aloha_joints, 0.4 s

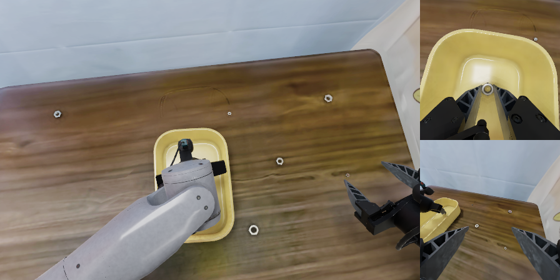R joints 12 27 -46 -133 67 16 -7, 342 -288 197, 76 24 -61, 28 -96 -3, 78. L joints 50 -69 -20 -88 -111 23 78, 427 26 32, 34 3 -94, 9 -100 0, 20. Camera 297 4 768, 25 -4 -97, -14 -99 0
[0.875, -1.208, -0.357, -1.540, -1.943, 0.400, 1.353, 0.26, 0.208, 0.471, -0.810, -2.327, 1.169, 0.271, -0.117, 1.00]

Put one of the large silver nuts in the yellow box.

[0.865, -1.214, -0.333, -1.523, -1.948, 0.384, 1.339, 0.41, 0.208, 0.471, -0.810, -2.327, 1.169, 0.271, -0.117, 1.00]
